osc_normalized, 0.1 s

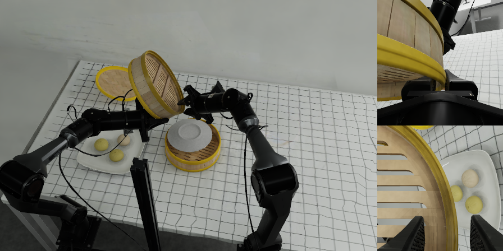R 343 -1 305, 32 73 -60, -18 -57 -80, 31. L 273 50 314, 45 -86 -24, -88 -37 -31, 12. Camera -411 -153 1137, 63 11 -77, 18 -98 0

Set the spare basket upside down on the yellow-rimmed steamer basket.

[-0.003, 0.002, -0.003, 0.000, 0.003, -0.004, 0.49, 0.000, 0.000, 0.000, 0.000, 0.000, 0.000, 1.00]
